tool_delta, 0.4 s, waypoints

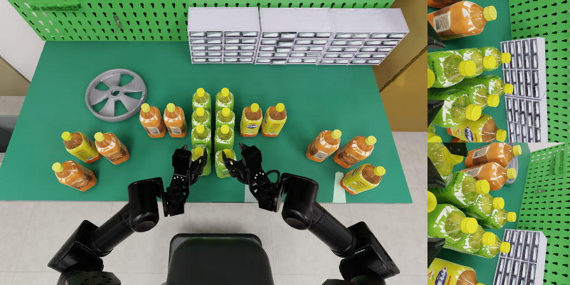R 59 790 297, -39 43 81, 90 0 43, 61. L -70 788 299, 20 42 88, 98 -1 -21, 61. Camera 1034, -1 92 38, 100 1 0

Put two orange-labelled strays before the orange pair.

R501653472462496519501 L521353507529501488501
